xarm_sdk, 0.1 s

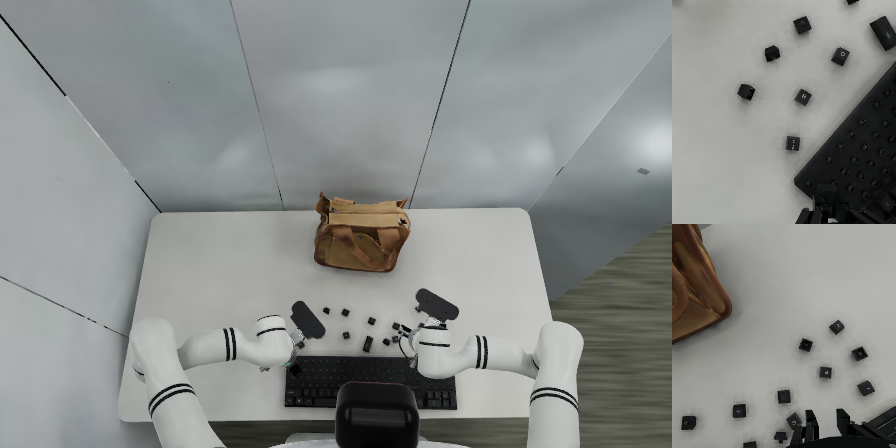R 313 -128 81, 27 -3 -96, -45 -89 -9, 25. L 241 185 58, 0 -1 -100, -76 -65 1, 14. Camera 67 53 1246, 43 2 -90, 2 -100 -1
right.set_servo_cartesian([313.1, -127.8, 80.7, -174.4, -15.0, -28.1])
right.set_gripper_position(342)
left.set_servo_cartesian([241.2, 184.5, 57.8, 179.7, -0.3, -49.3])
left.set_gripper_position(199)

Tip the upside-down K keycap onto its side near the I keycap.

right.set_servo_cartesian([334.7, -188.3, 60.5, -175.8, -27.7, -15.0])
right.set_gripper_position(359)
left.set_servo_cartesian([214.5, 185.7, 54.9, 180.1, 0.2, -74.2])
left.set_gripper_position(0)
